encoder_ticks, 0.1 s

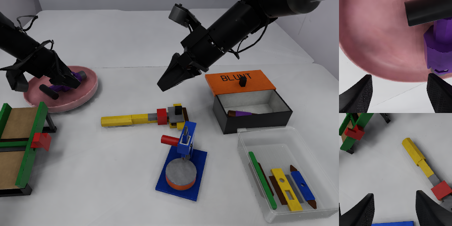R joints 17 123 -95 50 67 -62, 395 -33 153, -8 73 -68, 81 -35 -47, 44. L joints 5 135 -105 -37 48 -100, 542 231 73, 35 -43 -83, 82 57 5, 59. Camera -2 -16 427, 74 -4 -67, -5 -100 0
2241,3448,970,2617,2806,1339,44,2105,3586,855,1629,2596,908,59

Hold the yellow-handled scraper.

2245,3482,927,2576,2806,1261,45,2064,3555,862,1681,2635,910,44
